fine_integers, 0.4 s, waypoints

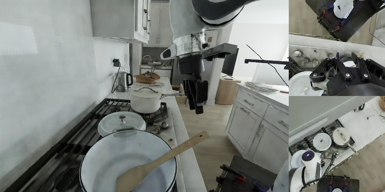R 322 196 250, -28 -1 -96, -67 72 19, 44. Camera 196 586 426, 63 -69 -35, -73 -68 3
32197,19642,25022,10772,-26556,-1396,4427

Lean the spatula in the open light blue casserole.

31542,18841,25135,10915,-26366,-1478,4439
